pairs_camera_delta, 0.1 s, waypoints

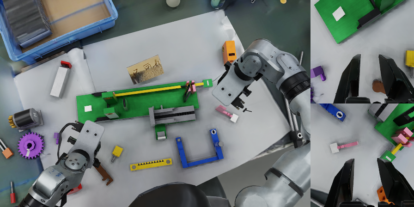R 184 -31 750, -19 41 89, -72 -67 15, 32. L -170 101 777, 8 -29 95, 90 43 5, 25. Camera 824, 0 -18 -98

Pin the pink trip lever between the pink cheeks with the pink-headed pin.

R: position x=+3 y=+4 z=+2 rotation rx=-0.4 ry=-0.6 rz=-1.6 grip=+1 | L: position x=-13 y=+3 z=-1 rotation rx=+0.2 ry=-0.1 rz=-0.6 grip=+1
